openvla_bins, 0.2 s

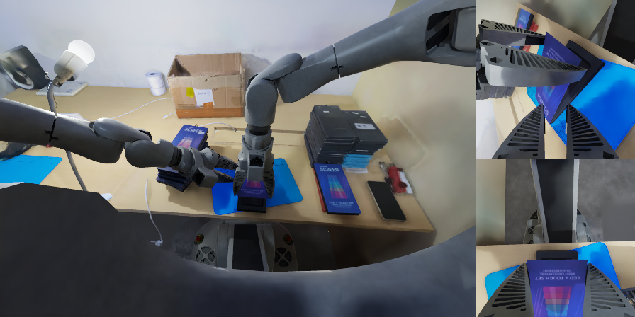R 49 115 636, -1 78 62, -99 -7 7, 106. L -11 55 695, 67 24 71, -54 81 24, 40. Base. Head 0 47. Camera 623, 0 -68 -74

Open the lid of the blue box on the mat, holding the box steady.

128 121 124 116 127 129 219 128 128 128 128 128 128 86 128 128 128 128 128
